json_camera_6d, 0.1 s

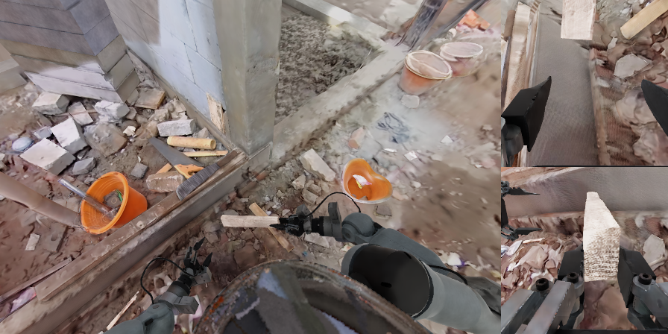R 86 214 907, -91 5 41, 34 -50 80, 22. L -166 305 917, 34 -50 80, 31 86 41, 75. Camera 1235, 0 -53 -85
{"right": {"position": [0.086, 0.214, 0.907], "rotation": [-0.248, -0.865, -0.437, 0.336, -0.499, 0.798], "gripper": 0.022}, "left": {"position": [-0.166, 0.305, 0.917], "rotation": [0.889, -0.111, -0.443, 0.311, 0.859, 0.407], "gripper": 0.075}}

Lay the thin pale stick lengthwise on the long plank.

{"right": {"position": [0.152, 0.193, 0.909], "rotation": [-0.304, -0.863, -0.403, 0.429, -0.502, 0.751], "gripper": 0.000}, "left": {"position": [-0.214, 0.342, 0.914], "rotation": [0.892, -0.242, -0.381, 0.369, 0.877, 0.307], "gripper": 0.075}}
